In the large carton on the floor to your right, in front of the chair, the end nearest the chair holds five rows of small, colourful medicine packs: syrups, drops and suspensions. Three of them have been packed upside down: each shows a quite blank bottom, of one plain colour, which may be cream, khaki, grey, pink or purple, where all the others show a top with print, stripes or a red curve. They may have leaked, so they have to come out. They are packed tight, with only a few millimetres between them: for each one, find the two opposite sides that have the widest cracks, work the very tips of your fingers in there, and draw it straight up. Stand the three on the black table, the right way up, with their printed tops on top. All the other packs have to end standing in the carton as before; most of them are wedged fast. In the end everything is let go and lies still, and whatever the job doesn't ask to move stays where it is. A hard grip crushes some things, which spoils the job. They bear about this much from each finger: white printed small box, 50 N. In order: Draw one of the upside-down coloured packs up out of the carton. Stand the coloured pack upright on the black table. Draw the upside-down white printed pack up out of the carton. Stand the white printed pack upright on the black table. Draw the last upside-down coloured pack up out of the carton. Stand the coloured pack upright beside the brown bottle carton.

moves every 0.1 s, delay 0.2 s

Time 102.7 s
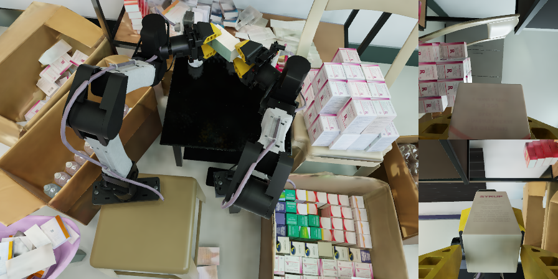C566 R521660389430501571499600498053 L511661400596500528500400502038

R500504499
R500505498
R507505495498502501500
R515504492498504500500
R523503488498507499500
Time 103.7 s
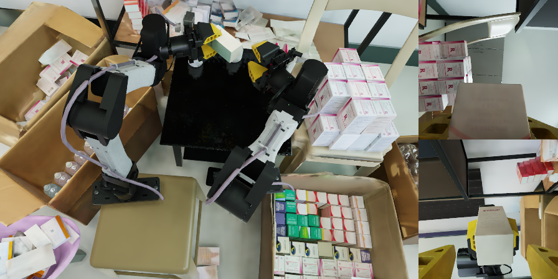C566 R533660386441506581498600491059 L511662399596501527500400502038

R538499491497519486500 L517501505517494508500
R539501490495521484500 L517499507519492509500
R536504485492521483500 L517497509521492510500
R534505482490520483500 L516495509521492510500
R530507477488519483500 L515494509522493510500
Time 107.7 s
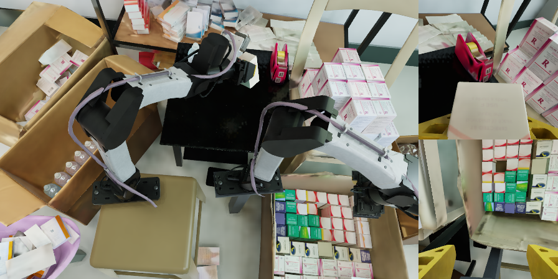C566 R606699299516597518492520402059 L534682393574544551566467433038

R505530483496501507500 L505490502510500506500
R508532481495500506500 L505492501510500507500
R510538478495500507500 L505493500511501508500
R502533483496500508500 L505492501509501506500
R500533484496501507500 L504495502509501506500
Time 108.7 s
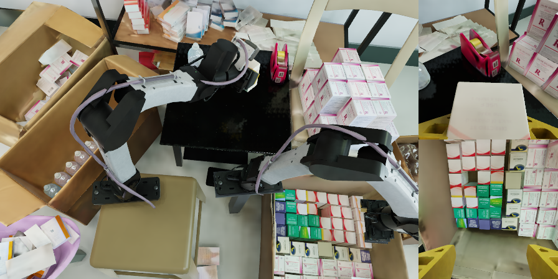C566 R620725285507599507493508401059 L536685391568549554566490426038

R498545485496501506500 L501525499505500506500
R492538490498501508500 L499527497503499506500
R490538491498501508500 L498529497502499505500
R493540490498501505500 L499528498502499504500
R493545491498500505500 L498531499502499504500
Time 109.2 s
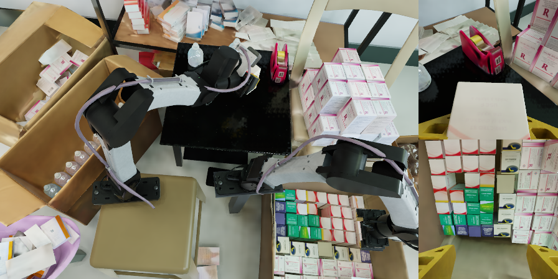C566 R622737281505600503493504400059 L537690391567548556566496425038

R487550494499501507500 L498531498501499504500
R486551495500501507500 L498528497501499504500
R486549495500501506500 L498523497501499503500
R485549496500501506500 L499521498
R486549497500501506500 L498522498
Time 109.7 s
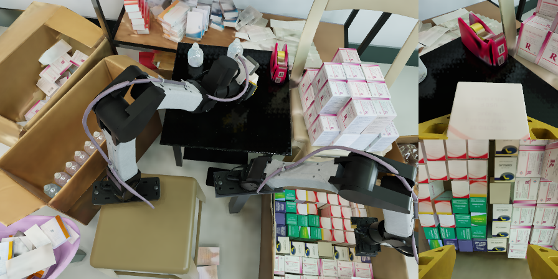C566 R625753277504600501494501400059 L537699391567549557566497425038

R485547498500501506500 L498522498501499503500
R484546498500501506500 L498523497500499503500
R484544498500501505500 L498523497501499503500
R485544498501501505500 L498518497
R484544499501501505500 L498513497500499503500
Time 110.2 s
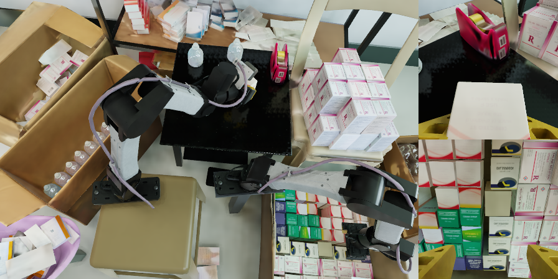C566 R625770275504600500494500400059 L537706391567548557566498425038

R484543499501501505500 L498508498
R484540500501501505500 L499505498
R484530501501501505500 L499505498
R484526501501501505500 L499505498
R485524501501501505500 L499505498
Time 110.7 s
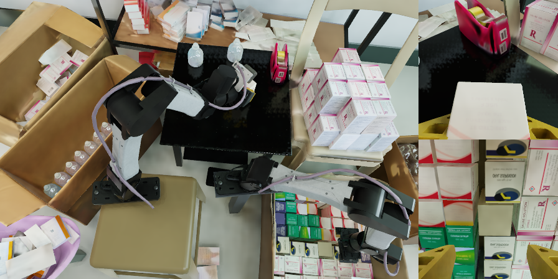C566 R626785274504600500494500400059 L537708391566549556566498425038

R484521501501501505500 L499505498
R482521503501501505500 L499505498
R482520503501501505500 L498504499
R483519502501502505500 L499503500
R482517503501502505500
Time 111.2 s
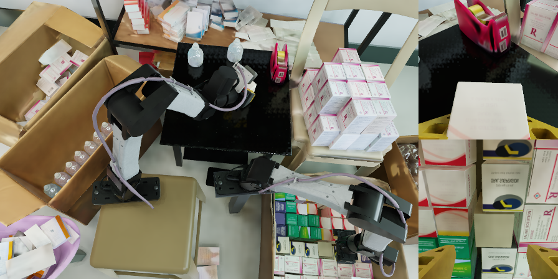C566 R626791273503600500494500400059 L537709390565550557566499425038

R482516503501502505500
R482516503501502505500
R482518503501502505500
R481517503501502505500
R481514504501501505500
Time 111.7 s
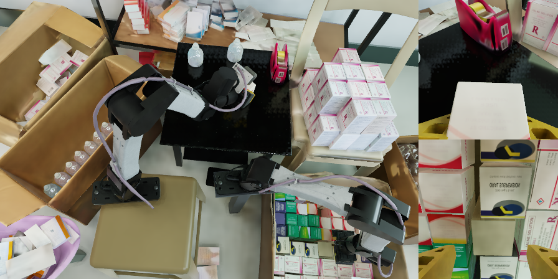C566 R626794273503600500494500400059 L536710390565550557566499425038

R481511504501501505500
R482510504501501504500
R482510503501502504500
R481510504501502505500
R480510505501502506500
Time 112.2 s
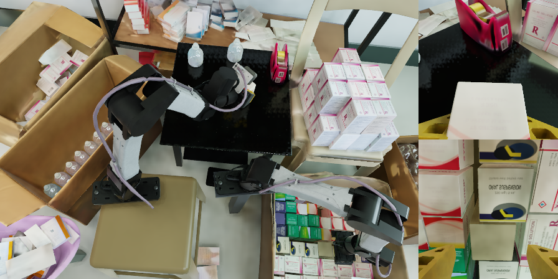C566 R627796272504600500494500400059 L536709390565550557566499425038

R480510505501501505500
R480510505501501505500
R480510505501501506500
R479510506502502506500
R479510506501502506500
R479510506501502506500
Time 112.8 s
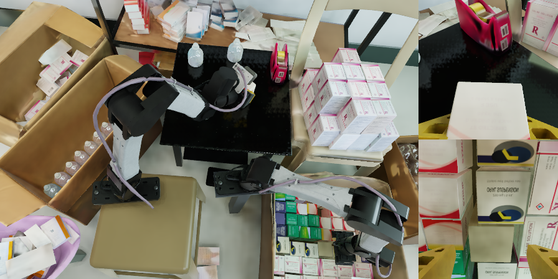C566 R627796272504600500494500400059 L536709390565550557566499425038

R479510506502502506500
R479510506502502506500
R479510506502502506500
R479510506502502506500
R479510506502502506500
R481509505501501505500
R485506504501501504500
R488504504501501504500
R489503504501501503500
R491503503
R491503503
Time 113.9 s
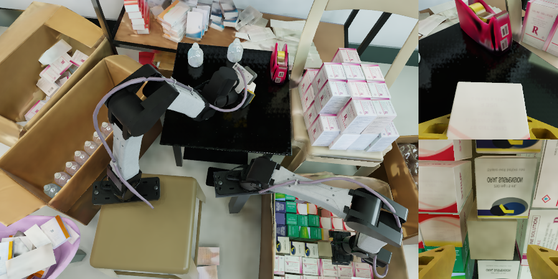C566 R624797272502600500494501400059 L536709390565550557566499425038

R491503504
R491503504
R491503504 L500501500
R491503504 L500503500
R491503504 L499505500
R491503504 L499507499
R494502503 L499507499
R497501501 L500507500
L500507500
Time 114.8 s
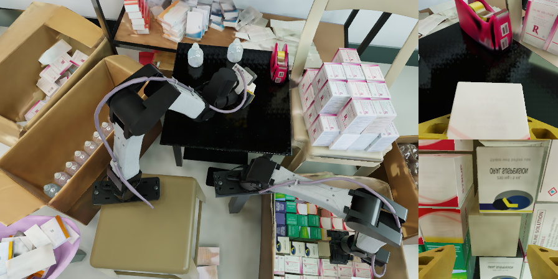C566 R622798273500600501494501400059 L536711390565550557566499425038

L499507499
L499507499
L499508499
L499510499
L498512499
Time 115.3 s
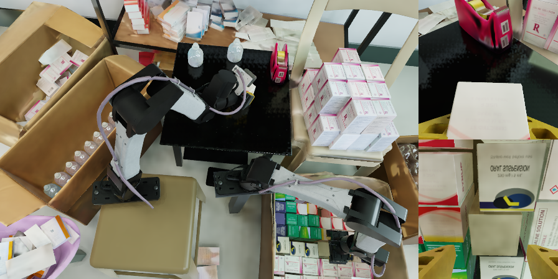C566 R622798273500600501493501400059 L537712391566549558566500425038

L497514498
L500500500500500500500
L500500500
hold
hold
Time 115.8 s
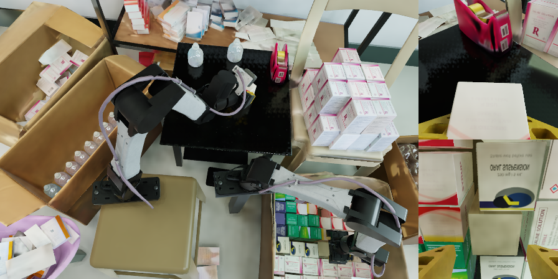C566 R622798273500600501493501400059 L537712391566547558566500425038

R502500498499500499500
R503500496
R504501494
R506502493499500498500
R509503492498499497500
R511502492498499497500
R514502491498499496500
R515502491498499496500
R514502492498498496500
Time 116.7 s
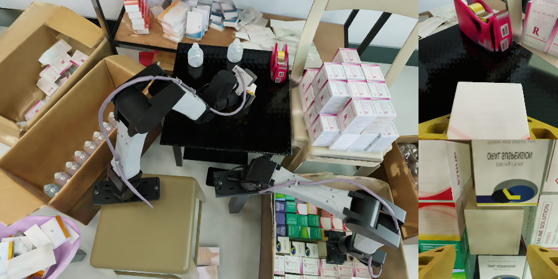C566 R620800273498600501492501400059 L537712391566547558566500425038

R513502493498498496500
R513502493498498496500
R513503493498499496500
R514503493498499496500
R513503493498498496500
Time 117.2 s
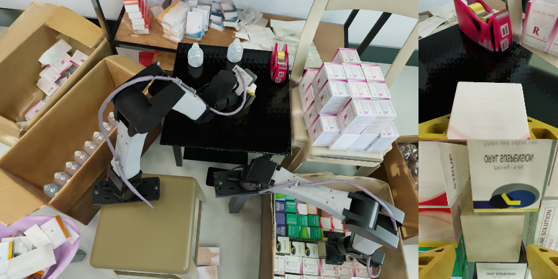C566 R620802273499600501492501400059 L537712391566547558566500425038

R514502493498498496500
R514502492498498497500
R512503493499499497500
R509503495
R506504497499498498500
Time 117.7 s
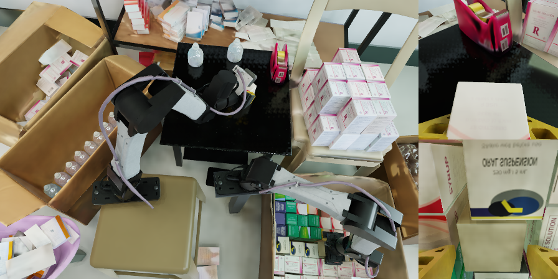C566 R621804272499600501492501400059 L537712391566547558566500425038

R503506499500498499500
R502507499
R501508500
R498510501500498500500
R496512502501498501500
R494514504
R492515505501498502500
R500500500500500500500
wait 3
R498503501500500501495
R496505502501500501495
R494506503501500501495
R495506504
R493508505501499502500
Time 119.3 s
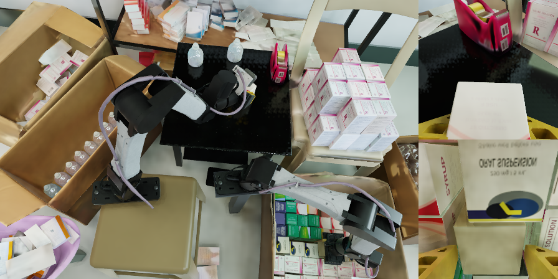C566 R620805272499600501491501400054 L537712391566547558566500425038

R491509506
R491510506502499502500
R489511507502499503500
R488512508502499503500
R487514508502499503500
R485515509502499504500
R483517510503499504500
R481518511503499505500
R481518511503499505500
R479520512503499505500
R477522513503499506500
R476522514504499506500
R474524515504499507500
R500500500500500500500
R500500500
R499500501
R498499501
R498499501
R498499501500500501494
R498499501500500501494
R499499501500500500494
R500499500500500500494
R499499501500500500494
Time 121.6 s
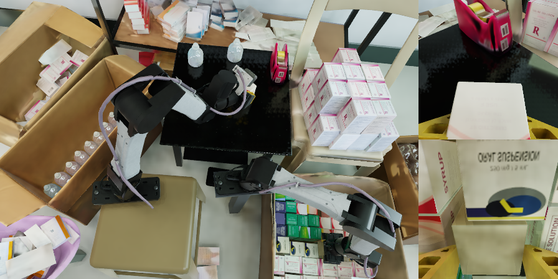C566 R620805272498600501491501400051 L537712391566547558566500425038

R500499501500500500504
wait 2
R502496499 L500500500500500500540
R505494498500499499500 L500500500500500500540
R508491496499499498500 L501498501501500499525
R510487495499499497500 L502496502501500498505
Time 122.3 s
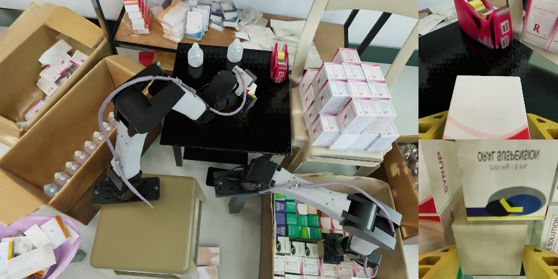C566 R620806272498600501491501400050 L537713391566548558566500425066

R512479494499499497500 L502496501
R514470493498499496500 L502496501
R515459493498499496500 L502496501
R518449491498499495500 L502496502
R521444490497499494500 L498490498
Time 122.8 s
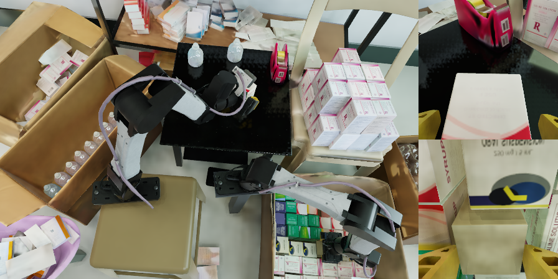C566 R618804273496600502491501400050 L537713391566549558566500425080

R521443490497499493500 L493486494
R520443490497499493500 L489479491
R519443491497499494500 L488472490
R519443491497499494500 L488471490501500497500
R519443491497499494500 L487473491500499497500
